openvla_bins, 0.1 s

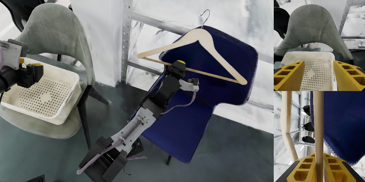R 184 -111 659, 50 -77 39, 1 46 89, 7. L -360 -92 534, 7 -51 85, 96 28 9, 53. Camera 851, 11 -44 -89

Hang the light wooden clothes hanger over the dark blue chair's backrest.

141 134 131 133 129 140 0 128 128 128 128 129 128 145
